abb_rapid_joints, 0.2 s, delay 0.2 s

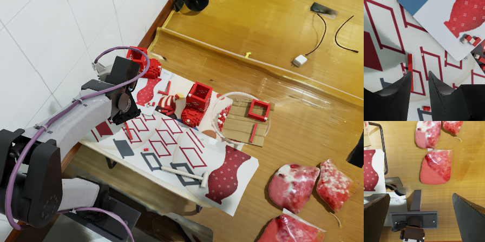R joints -12 85 111 -86 -5 -9, 277 -279 312, 50 -2 -86, -3 -100 0, 87. L joints 8 76 43 -34 -14 -40, 262 285 56, 35 30 -89, 76 -65 8, 22. Camera -20 -21 800, 41 18 -89, 44 -90 1
T_ROB_R: MoveAbsJ [-12.2,84.9,111.1,-86.3,-5.1,-9.2], vmax, fine, tool0;
T_ROB_R: g_MoveTo 87.0;
T_ROB_L: MoveAbsJ [7.6,75.8,43.3,-34.1,-14.4,-40.3], vmax, fine, tool0;
T_ROB_L: g_MoveTo 22.5;

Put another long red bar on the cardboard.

T_ROB_L: MoveAbsJ [8.3,75.8,41.3,-33.7,-13.1,-39.5], vmax, fine, tool0;
T_ROB_L: g_MoveTo 22.9;
